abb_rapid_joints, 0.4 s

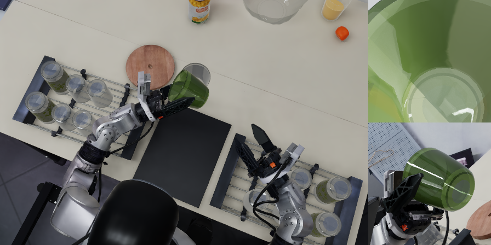R joints -14 -38 -18 -14 82 47 36, 296 -114 217, 53 82 23, 73 -30 -61, 77. L joints -23 25 0 -9 -73 30 -21, 352 49 196, 64 -72 26, -68 -38 63, 74. Camera 41 -69 1020, 27 11 -95, 38 -93 0
T_ROB_R: MoveAbsJ [-14.2,-37.6,-17.8,-14.1,82.1,46.9,36.1], vmax, fine, tool0;
T_ROB_R: g_MoveTo 76.9;
T_ROB_L: MoveAbsJ [-23.4,24.6,-0.4,-9.4,-73.1,30.1,-20.7], vmax, fine, tool0;
T_ROB_L: g_MoveTo 74.0;

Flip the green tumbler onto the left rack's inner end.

T_ROB_R: MoveAbsJ [-15.2,-26.4,-14.7,-17.6,85.5,42.6,29.9], vmax, fine, tool0;
T_ROB_R: g_MoveTo 77.5;
T_ROB_L: MoveAbsJ [-23.0,15.1,-2.6,-15.7,-76.8,26.9,-17.3], vmax, fine, tool0;
T_ROB_L: g_MoveTo 33.5;
